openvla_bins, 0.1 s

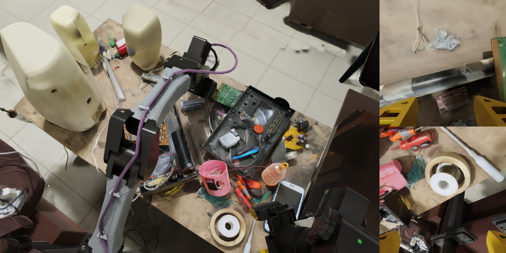R 157 233 542, -33 24 91, 20 96 -18, 72. L 44 -132 839, 27 4 96, 86 44 -26, 46. Camera 757, 0 -43 -90

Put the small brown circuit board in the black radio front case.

128 128 128 128 128 128 198 128 127 129 125 126 123 129
